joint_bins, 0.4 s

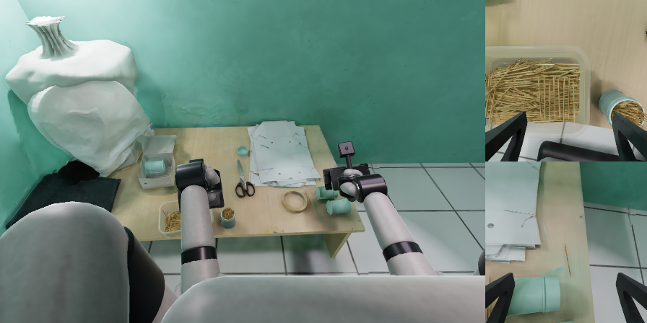R joints 6 14 -1 -98 0 40 0, 594 -271 121, 75 -12 -65, 2 -98 20, 89. L joints 17 -10 1 -119 -7 84 8, 478 183 117, 35 7 -93, 19 -98 -1, 77. Torso joints 303. Base. Camera 64 62 733, 69 0 -72, 0 -100 0

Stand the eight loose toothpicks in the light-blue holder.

128 128 128 128 128 128 128 252 94 128 149 180 129 142 119 172 128 128 128 128
